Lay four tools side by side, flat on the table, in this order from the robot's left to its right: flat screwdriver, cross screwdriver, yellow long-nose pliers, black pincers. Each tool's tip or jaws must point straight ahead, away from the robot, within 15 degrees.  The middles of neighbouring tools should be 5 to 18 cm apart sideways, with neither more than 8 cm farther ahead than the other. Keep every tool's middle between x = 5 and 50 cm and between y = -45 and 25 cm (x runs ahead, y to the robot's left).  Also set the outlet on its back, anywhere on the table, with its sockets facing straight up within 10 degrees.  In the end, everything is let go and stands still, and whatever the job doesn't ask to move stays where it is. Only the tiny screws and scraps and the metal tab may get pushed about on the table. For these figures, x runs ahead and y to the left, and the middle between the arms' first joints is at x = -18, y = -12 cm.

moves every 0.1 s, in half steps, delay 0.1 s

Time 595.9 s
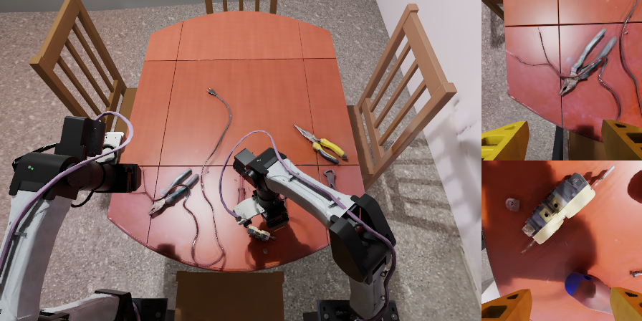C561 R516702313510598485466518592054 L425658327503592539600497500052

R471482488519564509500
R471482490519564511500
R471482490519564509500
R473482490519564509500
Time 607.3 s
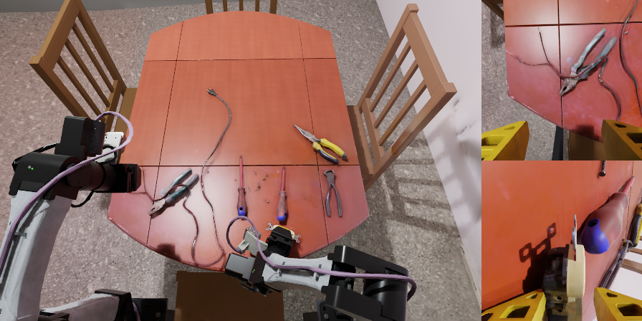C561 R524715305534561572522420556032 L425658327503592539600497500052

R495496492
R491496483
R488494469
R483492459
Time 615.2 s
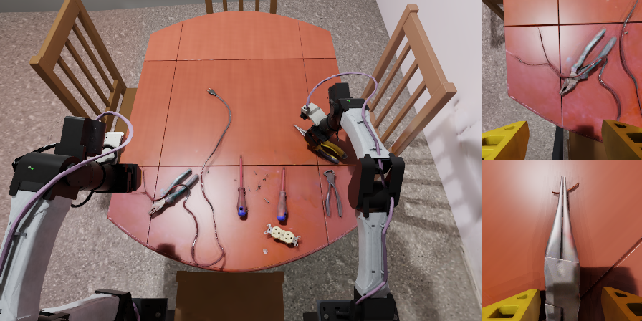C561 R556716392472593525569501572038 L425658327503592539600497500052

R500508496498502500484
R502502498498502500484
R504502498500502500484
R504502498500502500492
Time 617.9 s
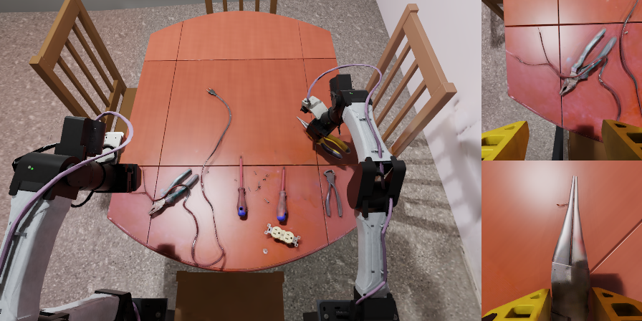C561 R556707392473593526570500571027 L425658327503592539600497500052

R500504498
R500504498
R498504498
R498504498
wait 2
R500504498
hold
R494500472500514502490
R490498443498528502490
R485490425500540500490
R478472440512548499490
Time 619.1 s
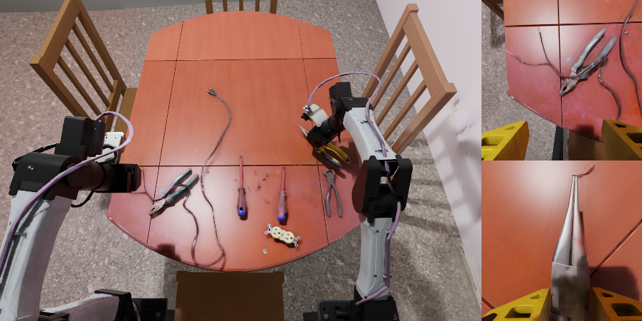C561 R555709379475595520577506564027 L425658327503592539600497500053

R475474456518552497490
R479488454516556499490
R485502451512558499490
R490510447508558499490
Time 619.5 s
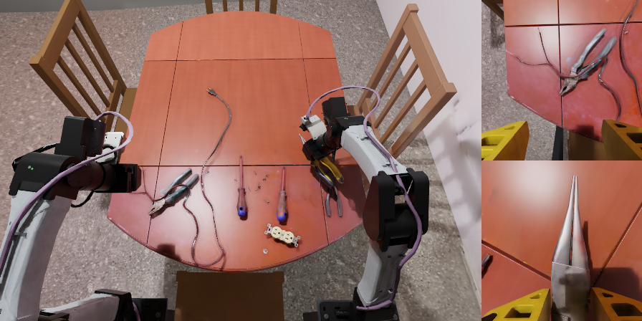C561 R550705369481594529588503548027 L425658327503592539600497500053

R490512443508560499490
R488510443508560499490
R488514441508560499490
R492516447508556499490
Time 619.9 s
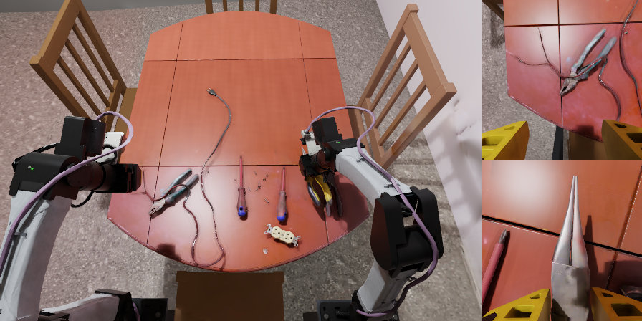C561 R546707354491594533598502521027 L425658327503592539600497500053

R498516468508544499490
R503526480508536499490
R507532492508528497490
R505536492506522496490
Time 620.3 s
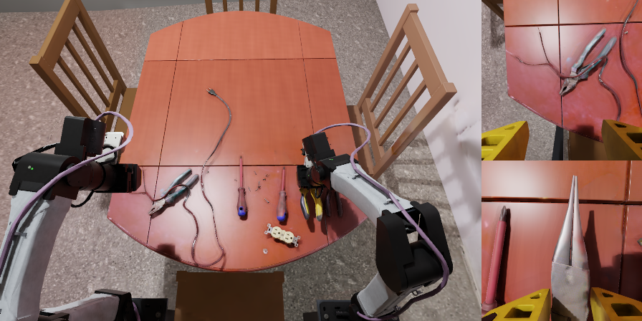C561 R545709348497594535600502503027 L425658327503592539600497500053

R504536498506516496490
R504530506506510496490
R503526510506506496490
R503526510506504496490
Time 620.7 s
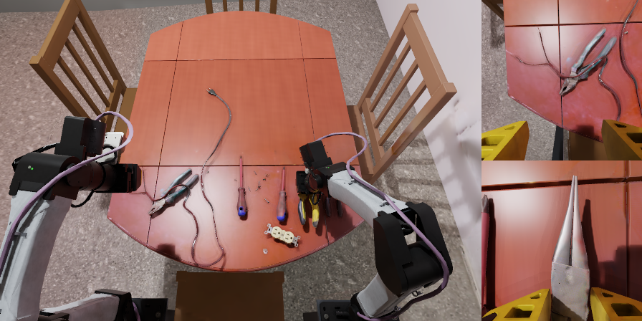C561 R545713346499594535600502498027 L425658327503592539600497500053

R504532506504502496490
R504532504502502494490
R504530504500502494490
R504526506500502494490
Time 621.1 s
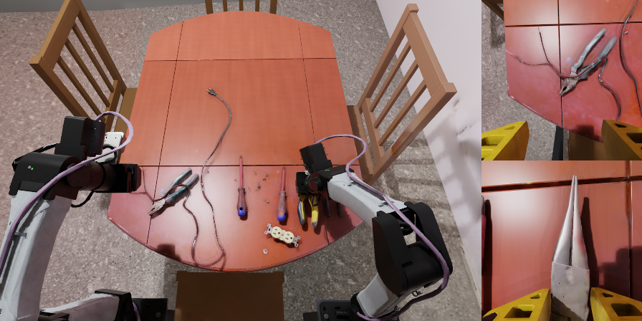C561 R545714346498593537600503497027 L425658327503592539600497500053

R504526504
R504528502498502494490
R504528502498502494490
R504528504498502494521
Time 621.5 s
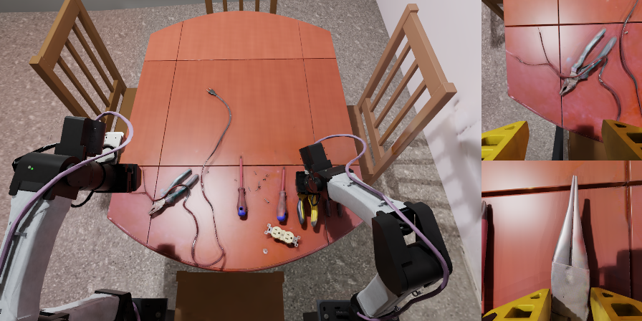C561 R545714347499592538600502497027 L425658327503592539600497500053

R504522506496500496521
R502512506498500498515
R502508504
R502506504
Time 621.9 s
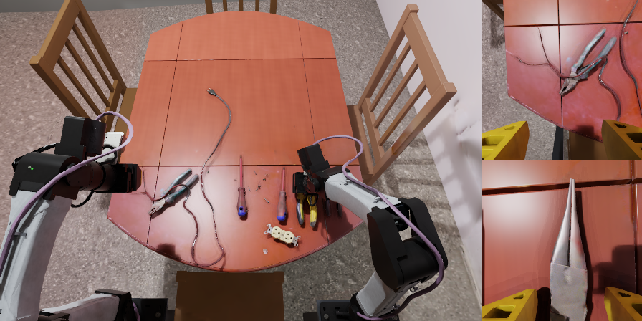C561 R545717347500593538600501496046 L425658327503592539600497500053

R502506502
R502506502
R502504502
hold
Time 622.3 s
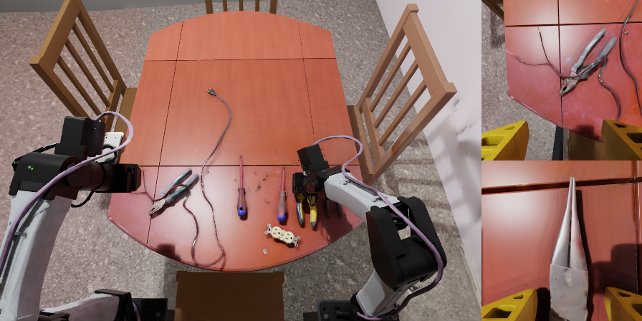C561 R545718348501593537600501496046 L425658327503592539600497500053

hold
hold
hold
hold
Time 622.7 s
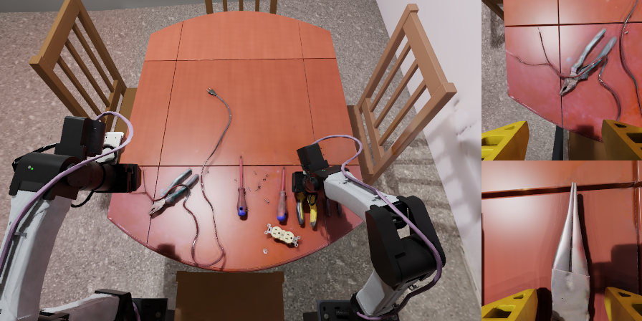C561 R545717348501593538600501496046 L425658327503592539600497500053

R502502496
hold
R500482498
R500462498
R500438500
R502418498
R513396489
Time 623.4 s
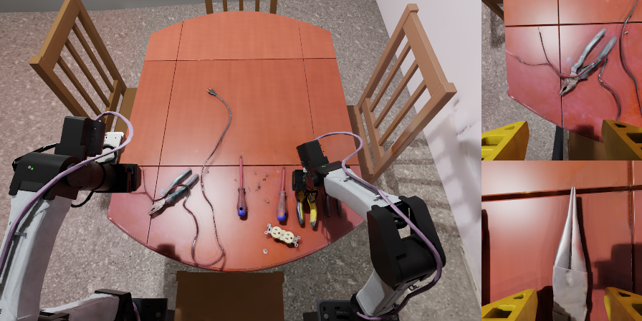C561 R545713349501593536600500496046 L425658327503592539600497500053

R526384478506500500500
R545378461506498498500
R562382448506498498500
R570384443506496498500
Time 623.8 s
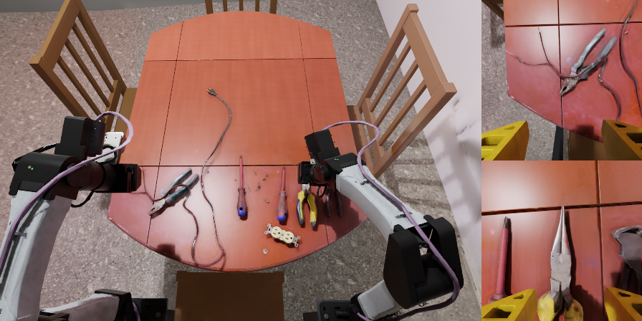C561 R550695346502592540600500496046 L425658327503592539600497500053

R570386441506494498500
R564386440504492498500
R560388440504492500500
R554396442504490500500
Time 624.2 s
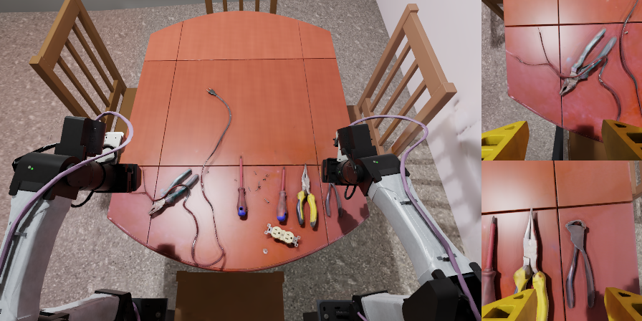C561 R562676339504589545600498495046 L425658327503592539600497500053

R550404441502490500500
R540420445502490502500
R531430450502490502500
R515458463500490504500
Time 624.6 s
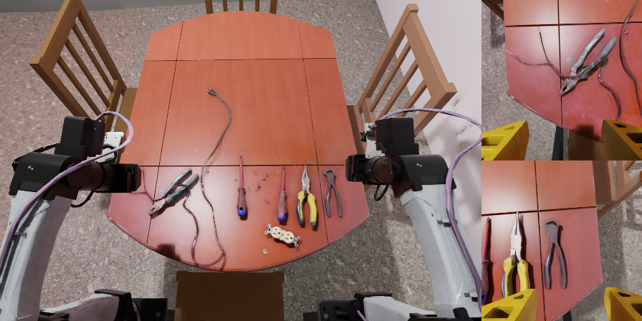C561 R572662333505588547600497495046 L425658327503592539600497500053

R500476474500490504500
R489490483500492504500
R489494489502494504500
R490492493504494504500
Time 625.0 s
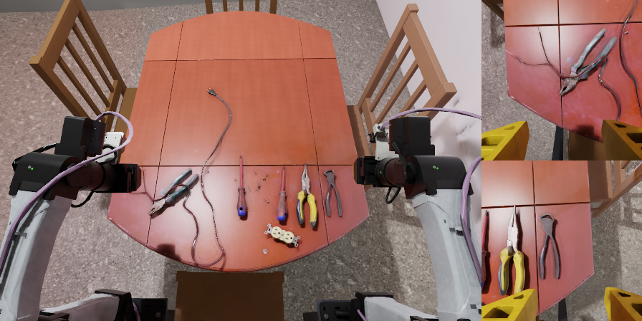C561 R573661331505589545600496497046 L425658327503592539600497500053

R492490495504496504500
R492490495504496504500
R494492496
R496496498
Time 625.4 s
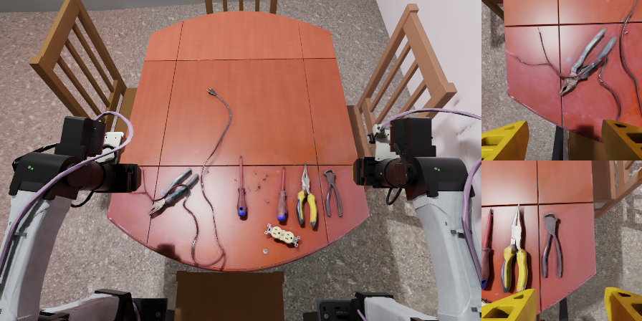C561 R572660330502588547600498499046 L425658327503592539600497500053

hold
hold
hold
hold
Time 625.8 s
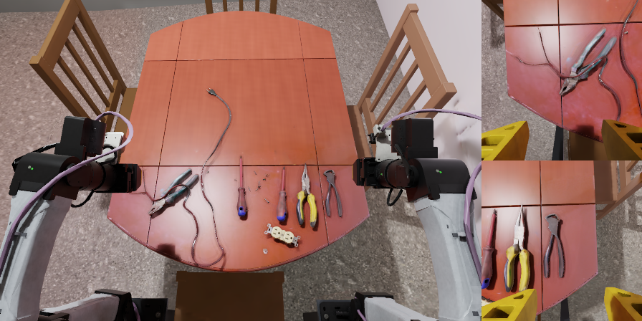C561 R572659330502588547600498499046 L425658327503592539600497500053

hold
hold
hold
hold
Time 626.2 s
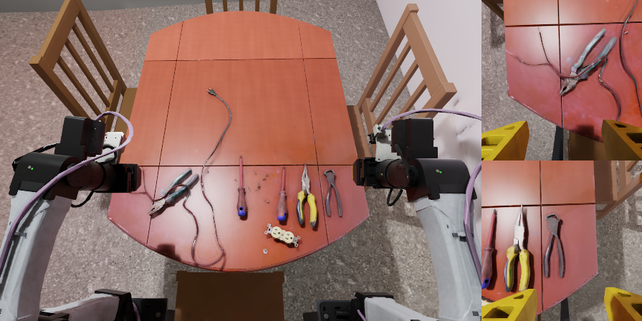C561 R572659330502588547600498499047 L425658327503592539600497500053

hold
hold
hold
hold
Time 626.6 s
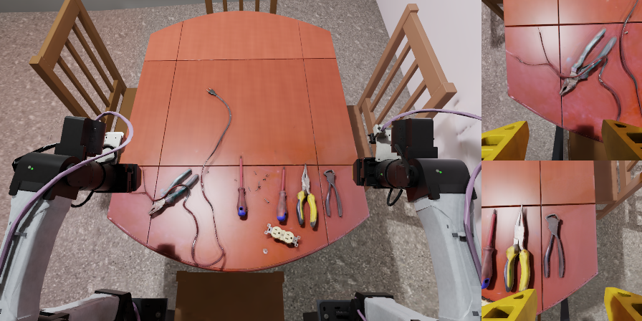C561 R572659330502588547600498499047 L425658327503592539600497500053

hold
hold
hold
hold
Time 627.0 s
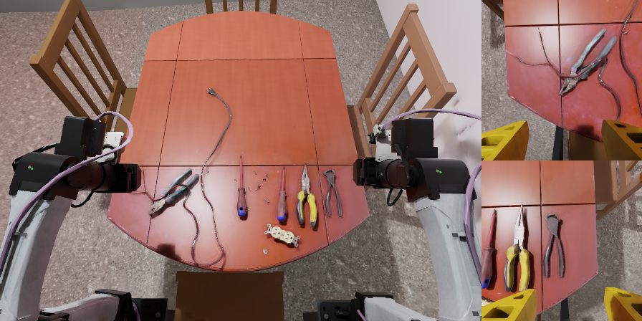C561 R572659330502588547600498499047 L425658327503592539600497500053

done
